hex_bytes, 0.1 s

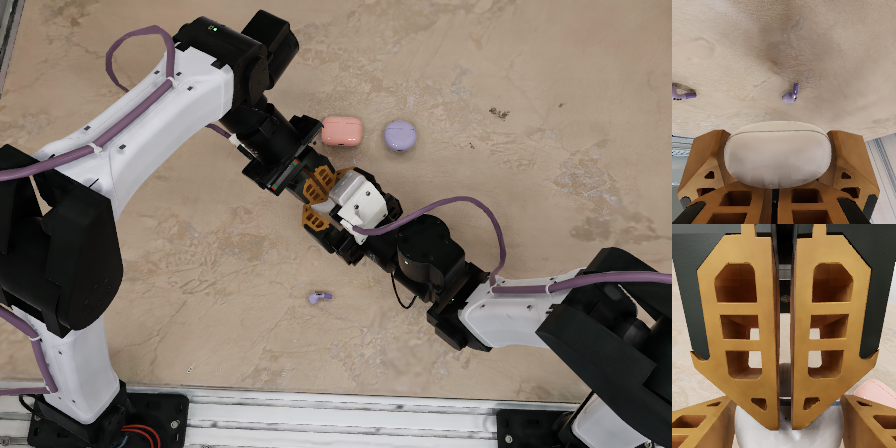R -9 704 273, -71 21 67, 66 -14 74, 49. L -12 683 269, 57 74 -35, 65 -14 75, 0. Camera 802, 1 95 31, 100 -1 0

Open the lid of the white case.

8008008008008008008BE8098017EB800800800FFF
